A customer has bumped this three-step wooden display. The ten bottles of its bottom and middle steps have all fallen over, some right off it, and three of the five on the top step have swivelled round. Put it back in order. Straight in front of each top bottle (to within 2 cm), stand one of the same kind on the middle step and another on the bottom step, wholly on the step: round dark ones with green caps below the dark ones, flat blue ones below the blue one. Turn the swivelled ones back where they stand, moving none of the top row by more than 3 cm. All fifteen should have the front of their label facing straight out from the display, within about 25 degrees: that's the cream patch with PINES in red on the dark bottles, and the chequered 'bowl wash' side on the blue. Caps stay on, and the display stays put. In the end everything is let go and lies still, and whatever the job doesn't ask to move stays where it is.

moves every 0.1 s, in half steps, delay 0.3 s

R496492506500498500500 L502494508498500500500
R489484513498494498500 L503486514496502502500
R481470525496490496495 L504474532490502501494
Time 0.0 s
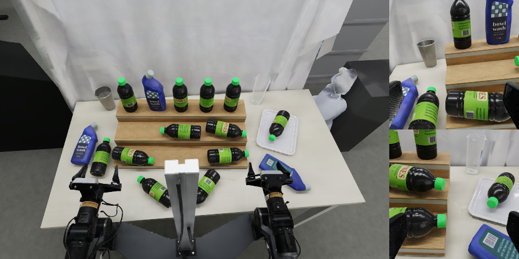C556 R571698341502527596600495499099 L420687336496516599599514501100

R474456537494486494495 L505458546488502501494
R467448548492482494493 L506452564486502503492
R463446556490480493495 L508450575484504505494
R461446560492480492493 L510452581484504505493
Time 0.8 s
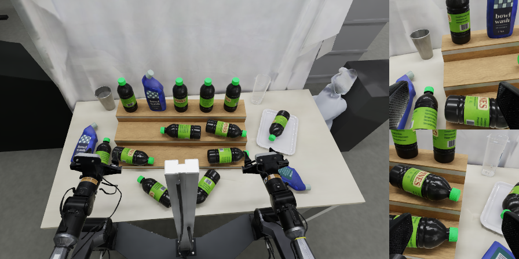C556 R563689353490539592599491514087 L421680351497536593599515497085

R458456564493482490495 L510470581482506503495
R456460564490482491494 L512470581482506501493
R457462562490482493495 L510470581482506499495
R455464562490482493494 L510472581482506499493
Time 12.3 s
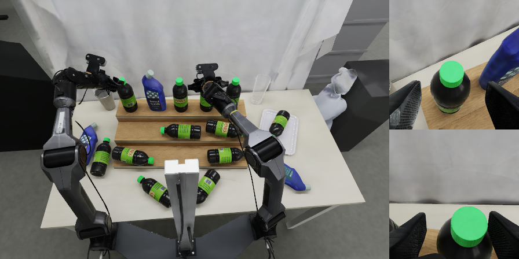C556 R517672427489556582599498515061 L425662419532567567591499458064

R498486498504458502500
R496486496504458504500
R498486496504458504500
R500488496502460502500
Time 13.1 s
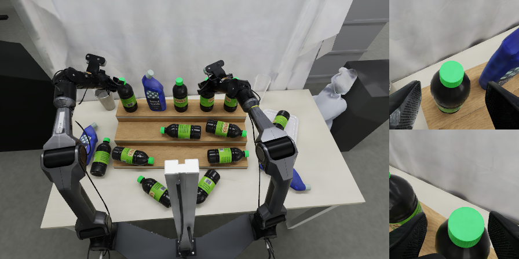C556 R517671426452556567581498559061 L425662419532567567591499458064

R500490502500492504500
R498490500
R498490502
R500490502502500504460
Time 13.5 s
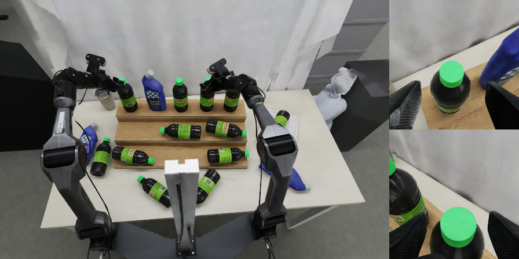C556 R518672426446556563575498566061 L425662419532567567591499458064

R500490502502500504460
R500492502500500504460
R500494502500500504477
R498494500502500502477
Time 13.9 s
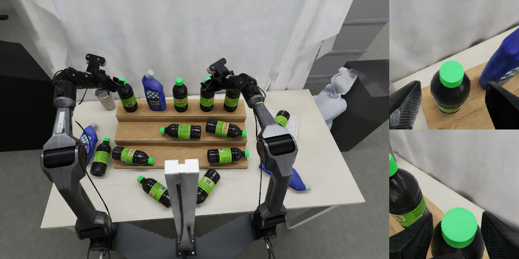C556 R518671426445556562574499567030 L425662419532567567591499458064

R498494500502500502477
R502484502504508502490
R506474506506514504490
R514454509510526507490
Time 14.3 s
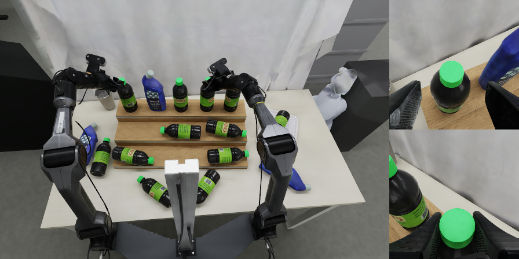C556 R518671426445556562574499567030 L425662419532567567591499458064

R516432509516534507490
R514420509520540507490
R514406507524546509490
R510408505524546509490
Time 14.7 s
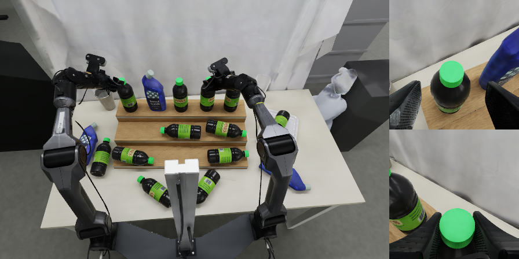C556 R519671427450556566581501559030 L425662419532567567591499458064

R504410502525546511490
R504418502524544509490
R502422500522544509490
R502426500520544509490
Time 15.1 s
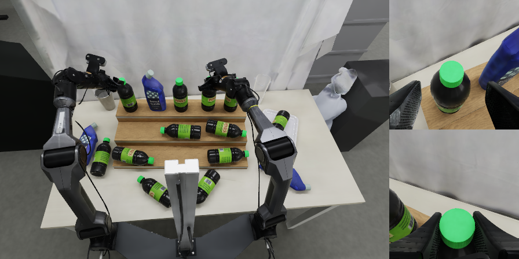C556 R520670428467557575591500540030 L425662419532567567591499458064

R502430500520544507490
R502434502520544507490
R502436502518544505490
R500436502518538503490
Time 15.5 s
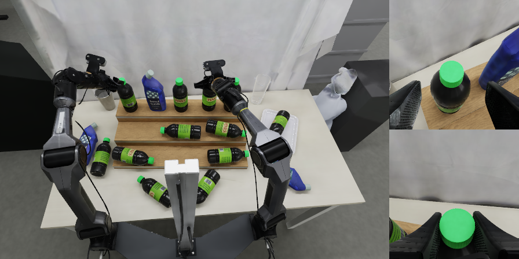C556 R522669427491557582599500511030 L425662419532567567591499458064

R500436502518534503490
R498436502518526503490
R498436502520520503490
R498446502516510501490
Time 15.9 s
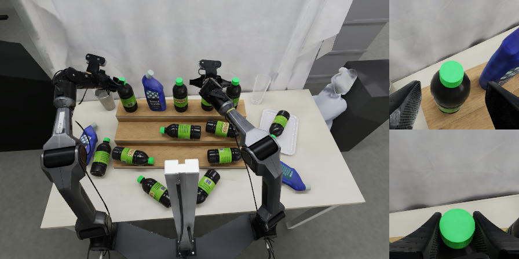C556 R521669428511557582599500486030 L425662419532567567591499458064

R500456502514504501490
R500466502512500499490
R500470502512500499490
R500474502510500499490
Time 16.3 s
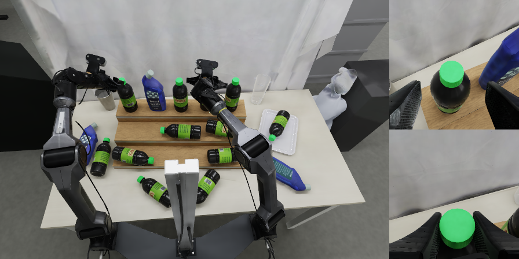C556 R521670428518557580598500478030 L425662419532567567591499458064

R500474502510500499490
R500474502510498499490
R500478502508498498490
R500484502508500496490
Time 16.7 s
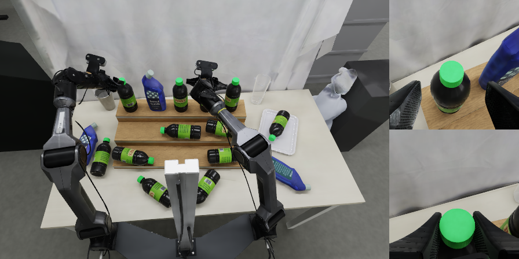C556 R521671427519557580597500477030 L425662419532567567591499458064

R500490502506500496490
R500496502
R500496502
R500496502
R500496502
R500496502504498496533
